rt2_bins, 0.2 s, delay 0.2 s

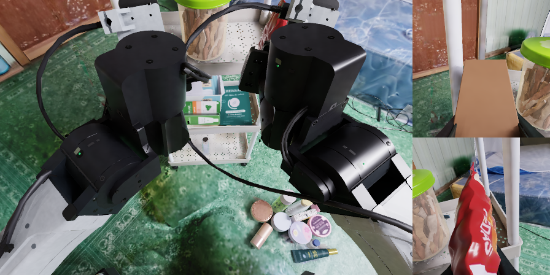R 371 -106 671, 99 -10 -13, -12 -98 -14, 17. L 361 100 678, 96 27 -7, 27 -96 5, 40. Camera 54 -1 900, 52 1 -85, 2 -100 -1

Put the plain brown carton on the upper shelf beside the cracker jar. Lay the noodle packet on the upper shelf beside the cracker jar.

0 142 131 124 129 129 128 226 142 130 126 129 129 128 164
